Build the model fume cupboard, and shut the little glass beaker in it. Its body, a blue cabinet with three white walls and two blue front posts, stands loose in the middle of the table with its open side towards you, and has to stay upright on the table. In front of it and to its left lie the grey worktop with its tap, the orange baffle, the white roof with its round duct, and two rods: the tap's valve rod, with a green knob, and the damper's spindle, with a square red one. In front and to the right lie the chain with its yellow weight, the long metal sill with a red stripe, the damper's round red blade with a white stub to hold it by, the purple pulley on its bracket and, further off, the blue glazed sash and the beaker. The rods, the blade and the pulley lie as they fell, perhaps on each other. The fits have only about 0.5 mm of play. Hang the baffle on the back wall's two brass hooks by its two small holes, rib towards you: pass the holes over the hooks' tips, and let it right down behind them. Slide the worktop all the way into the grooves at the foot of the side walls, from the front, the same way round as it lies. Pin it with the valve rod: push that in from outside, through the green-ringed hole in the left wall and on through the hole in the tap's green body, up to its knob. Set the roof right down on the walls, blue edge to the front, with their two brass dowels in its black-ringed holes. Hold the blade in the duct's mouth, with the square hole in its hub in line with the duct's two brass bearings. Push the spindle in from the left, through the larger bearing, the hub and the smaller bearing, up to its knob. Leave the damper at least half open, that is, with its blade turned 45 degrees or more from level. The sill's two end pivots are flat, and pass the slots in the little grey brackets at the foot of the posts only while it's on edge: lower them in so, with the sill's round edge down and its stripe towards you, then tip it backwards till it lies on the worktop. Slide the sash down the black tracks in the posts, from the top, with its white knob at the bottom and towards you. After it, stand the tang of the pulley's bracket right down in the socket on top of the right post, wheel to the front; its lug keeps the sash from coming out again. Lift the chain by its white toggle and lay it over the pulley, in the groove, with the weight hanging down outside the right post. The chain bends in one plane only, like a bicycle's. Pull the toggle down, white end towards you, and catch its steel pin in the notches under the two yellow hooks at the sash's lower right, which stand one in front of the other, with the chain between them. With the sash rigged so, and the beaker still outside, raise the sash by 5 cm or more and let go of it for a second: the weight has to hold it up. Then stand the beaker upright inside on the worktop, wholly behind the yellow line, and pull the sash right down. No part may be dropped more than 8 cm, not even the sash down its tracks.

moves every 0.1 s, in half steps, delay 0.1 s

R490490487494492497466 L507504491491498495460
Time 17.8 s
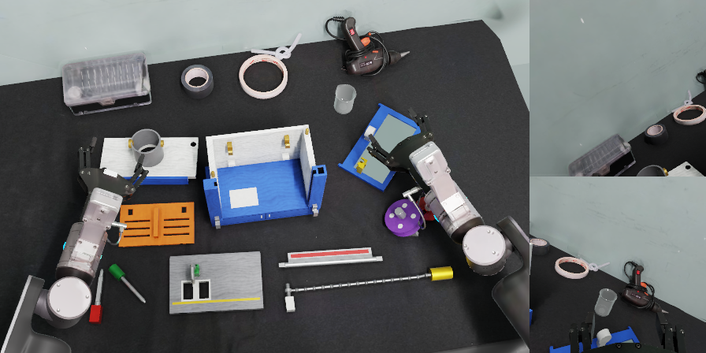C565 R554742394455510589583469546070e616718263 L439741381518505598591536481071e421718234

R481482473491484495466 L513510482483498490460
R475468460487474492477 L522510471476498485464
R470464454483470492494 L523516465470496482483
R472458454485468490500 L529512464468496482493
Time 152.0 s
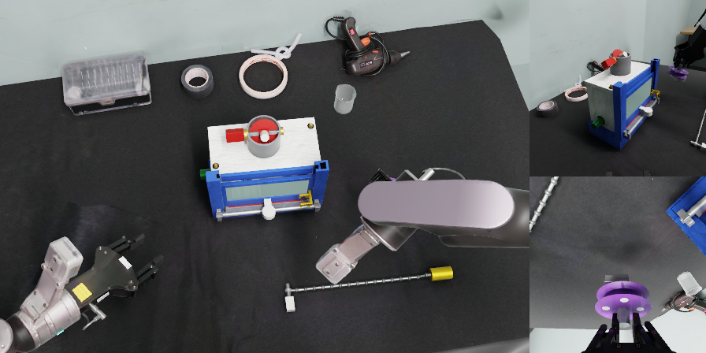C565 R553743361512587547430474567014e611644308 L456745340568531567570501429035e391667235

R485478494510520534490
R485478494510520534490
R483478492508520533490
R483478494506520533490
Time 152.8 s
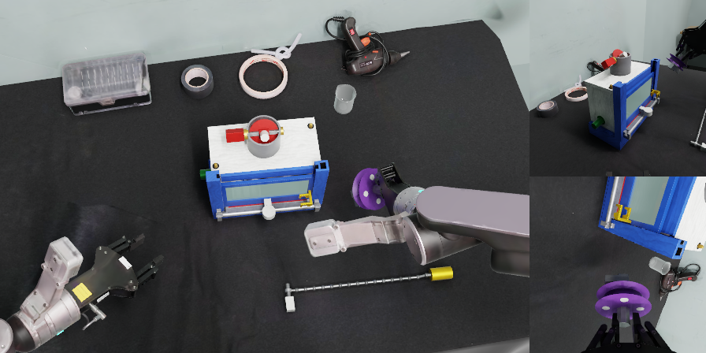C565 R546733360487581558473441576014e628657298 L456745340568531567570501429035e391667235

R483480492503520535490
R483480494503522535490
R483482492502522533490
R481482491502522533490
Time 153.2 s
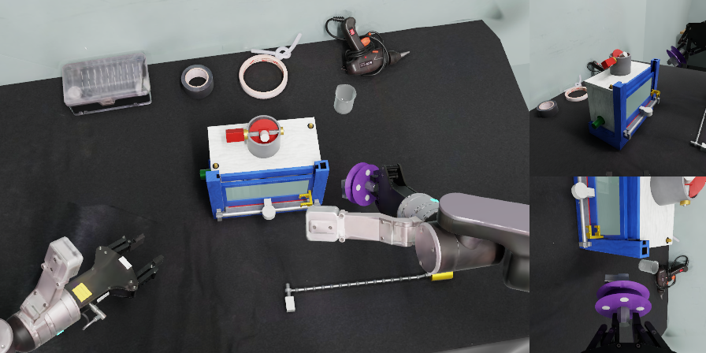C565 R543729359478575562497435576014e633664293 L456745340568531567570501429035e391667235

R481482493502522533490
R481484491502522533490
R481482491502522533490
R479484491500522532490e498540484
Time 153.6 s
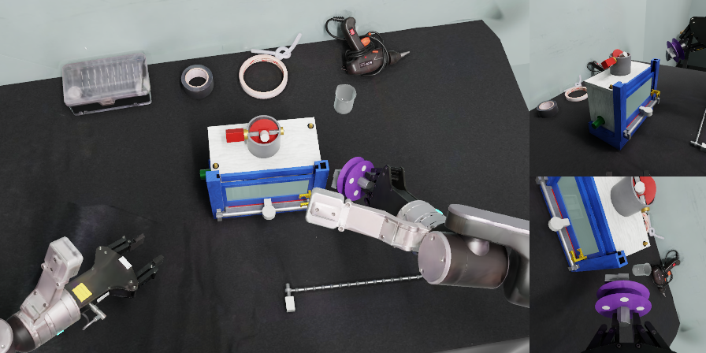C565 R539724358472567568524436573014e634674289 L456745340568531567570501429035e391667235

R479484491500522532490e495536489
R479482493502522533490
R477484493500522532490
R477486493500524532490
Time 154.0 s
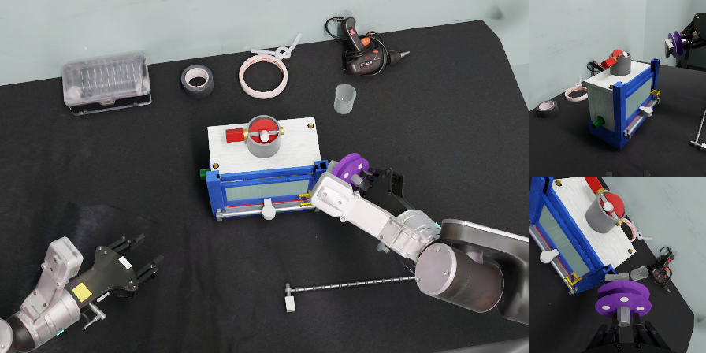C565 R535720357469559575553445565014e633684286 L456745340568531567570501429035e391667235

R477484493500524532490
R475488491498524532490e479532503
R477488493498524532490e475528507
R478486495500524530490
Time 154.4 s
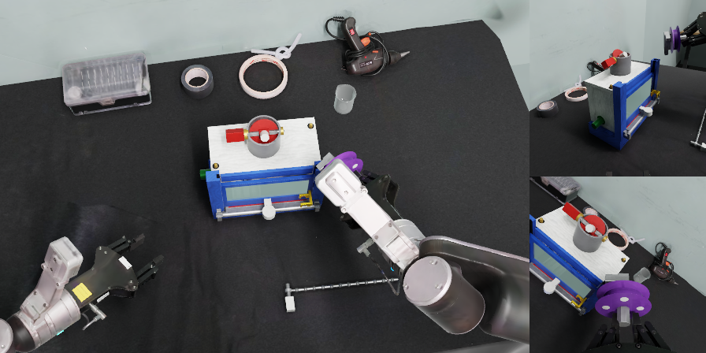C565 R532717357471552580575460553014e628693285 L456745340568531567570501429035e391667235

R478490495500526530490
R478494495498526530490
R480496495498526530490
R484496500498528528490
